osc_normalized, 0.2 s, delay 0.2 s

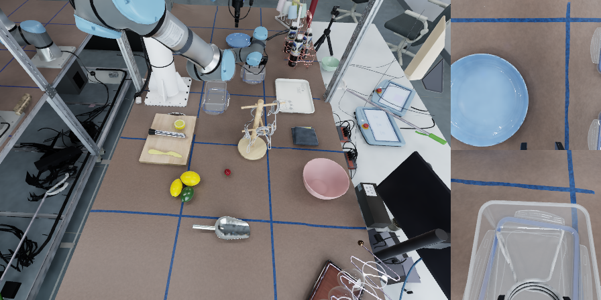R 530 206 64, 0 37 -93, 100 1 1, 60. L 400 472 203, 0 0 -100, -1 -100 0, 31. Camera 396 -1134 1002, -2 57 -82, 100 5 1

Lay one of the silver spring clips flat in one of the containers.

[0.001, 0.001, 0.004, 0.000, 0.000, 0.000, -0.71, 0.000, 0.000, 0.000, 0.000, 0.000, 0.000, 0.29]
